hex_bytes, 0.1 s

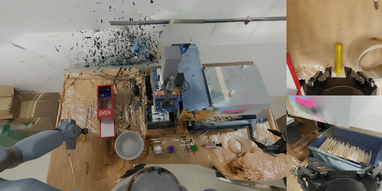R 580 920 275, -45 57 69, 85 3 53, 103. L -363 1173 372, 0 95 31, -100 0 0, 32. Camera 1187, 0 88 47, 100 -1 0

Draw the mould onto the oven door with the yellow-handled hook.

800800800800800800000800800800800800800FFF
